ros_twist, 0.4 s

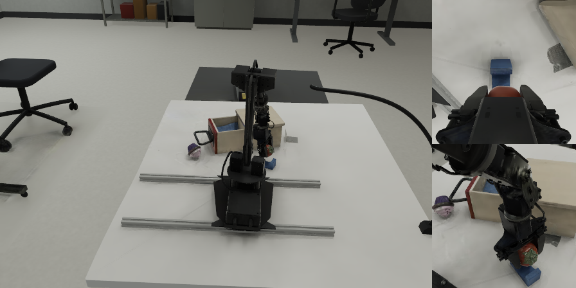R 190 -62 59, -1 -16 -99, 93 -37 5, 39. Camera -868 -6 725, 85 9 -52, 11 -99 0

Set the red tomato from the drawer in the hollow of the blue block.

twist: {linear: {x: 0.000, y: 0.001, z: -0.014}, angular: {x: 0.00, y: 0.00, z: 0.00}}
gripper: {position: 0.033}
